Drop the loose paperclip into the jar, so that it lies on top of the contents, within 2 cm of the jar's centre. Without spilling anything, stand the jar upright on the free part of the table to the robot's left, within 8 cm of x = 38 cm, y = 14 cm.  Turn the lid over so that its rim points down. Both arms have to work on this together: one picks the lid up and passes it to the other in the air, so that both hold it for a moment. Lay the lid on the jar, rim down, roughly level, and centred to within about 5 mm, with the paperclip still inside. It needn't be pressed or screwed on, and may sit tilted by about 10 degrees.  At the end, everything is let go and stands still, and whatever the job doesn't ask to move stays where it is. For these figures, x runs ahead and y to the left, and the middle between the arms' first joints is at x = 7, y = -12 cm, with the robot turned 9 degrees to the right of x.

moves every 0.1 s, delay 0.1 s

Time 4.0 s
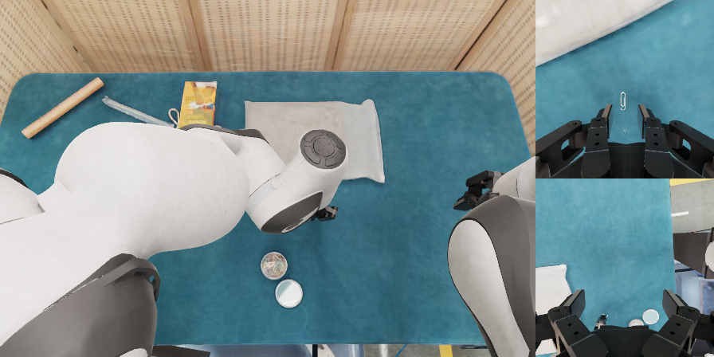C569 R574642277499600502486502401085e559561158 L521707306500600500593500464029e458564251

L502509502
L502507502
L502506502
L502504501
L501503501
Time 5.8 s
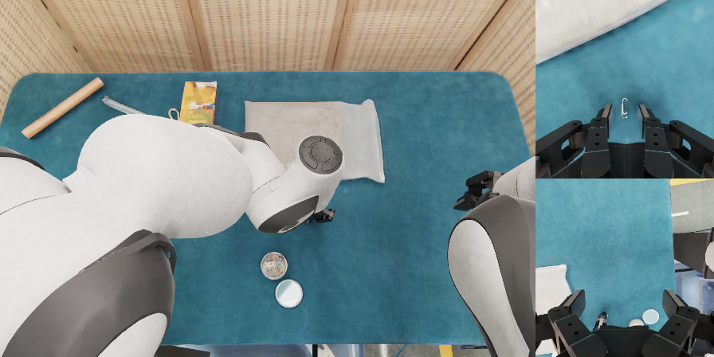C569 R574642277499600502486502401085e559561158 L520713307499600500593501463029e460567255

L498509497
L498508497
L499508497
L499509498
L499508499
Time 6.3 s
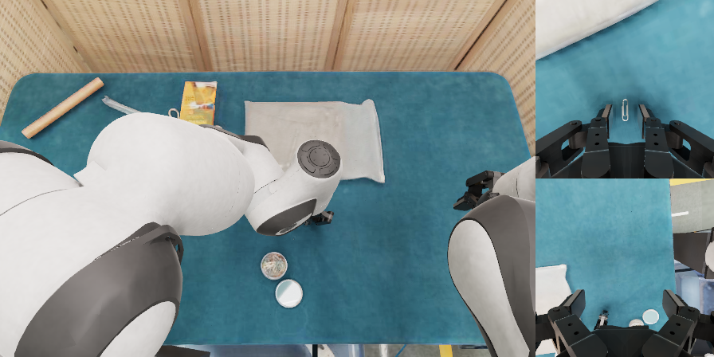C569 R574642277499600502486502401085e559561158 L520716306499600500593501463029e460568257

L499508499
L500500500
hold
L500499500
hold
L500500500500500500471
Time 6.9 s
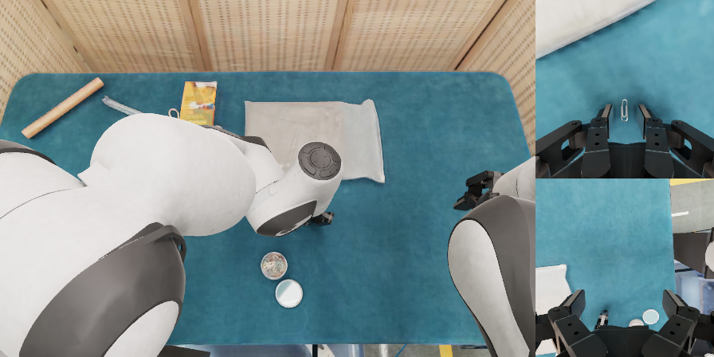C569 R574642277499600502486502401085e559561158 L520716306499600501593501463029e461568257

L500502500500500500471
L499502500500500500475
L496503501500499500484
L495496500500499500493
L494489499500499500494
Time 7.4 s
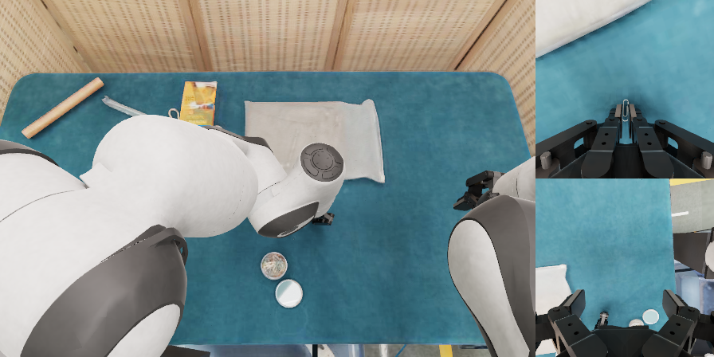C569 R574642277499600502486502401085e559561158 L521716306499600501593501463007e461568256

L490477491499499500494
L485465483499499500494
L478460470
L470460459
L467465457
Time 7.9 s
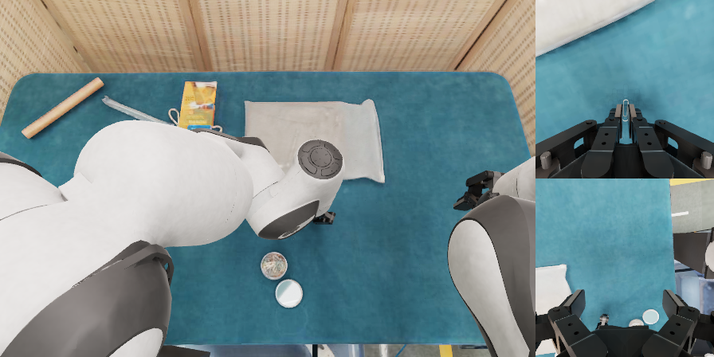C569 R574642277499600502486502401085e559561158 L521710304501600501593499464007e459565252

L463473453
L461479451
L463484454
L465490458
L468494465
